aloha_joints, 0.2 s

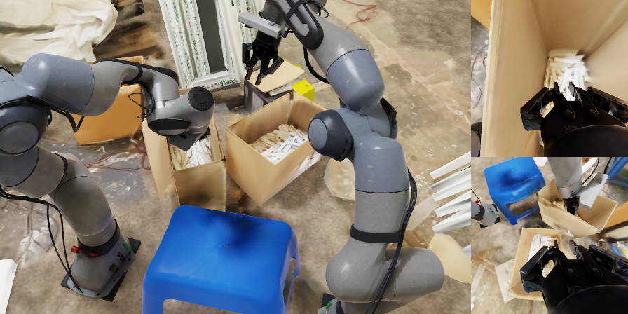R joints 22 45 21 -36 14 64 65, 489 47 408, -49 20 -85, 38 93 0, 36. L joints -36 -22 2 -158 35 133 85, 355 234 200, 29 32 -90, 58 -81 -10, 32. Camera -432 -172 1184, 61 18 -77, 28 -96 0
[-0.635, -0.393, 0.026, -2.754, 0.616, 2.315, 1.490, 0.37, 0.380, 0.787, 0.359, -0.637, 0.244, 1.122, 1.139, 0.41]

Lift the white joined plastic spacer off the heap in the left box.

[-0.633, -0.389, 0.021, -2.750, 0.616, 2.313, 1.489, 0.36, 0.378, 0.787, 0.361, -0.637, 0.244, 1.122, 1.139, 0.41]
